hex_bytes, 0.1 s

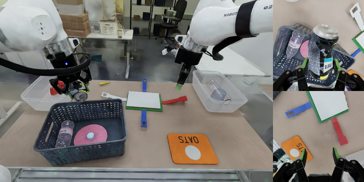R 218 351 513, -9 100 0, 41 3 91, 68. L -215 357 430, 19 98 3, 77 -17 61, 60. Camera 555, 3 61 79, 100 -5 0

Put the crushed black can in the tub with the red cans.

89E78F80E80E8087442F88A97E57F682B80A76CC10
